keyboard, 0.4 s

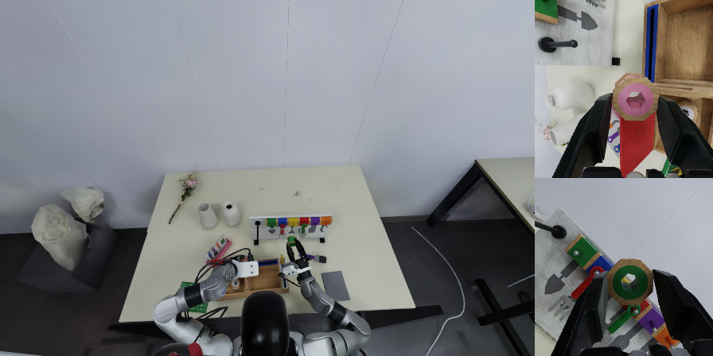R 69 851 398, -33 -29 90, 70 -71 3, 37. L -116 889 339, 28 79 55, 7 55 -83, 37. Camera 1076, -2 76 65, 100 3 0

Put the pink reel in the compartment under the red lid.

R> x37 L> a27 f24 s22 k16 j1 x37
